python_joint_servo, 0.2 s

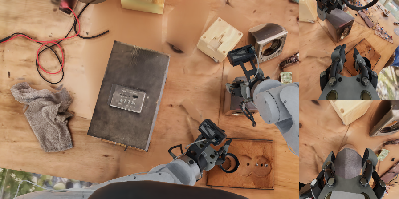R joints -36 -40 21 -92 -28 13 51, 478 -214 89, 40 20 -90, 48 -88 2, 87. L joints 76 -85 -20 -89 64 29 -13, 297 -183 101, 64 -62 -46, -58 -77 25, 20. Camera 207 21 1054, 17 3 -98, 16 -99 0
right.servo_j([-0.629, -0.697, 0.359, -1.608, -0.482, 0.223, 0.882])
right.gripper.move(0.087)
left.servo_j([1.318, -1.483, -0.357, -1.548, 1.109, 0.501, -0.225])
left.gripper.move(0.020)

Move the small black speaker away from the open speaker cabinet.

right.gripper.move(0.046)
left.servo_j([1.304, -1.483, -0.342, -1.547, 1.100, 0.515, -0.224])
left.gripper.move(0.021)
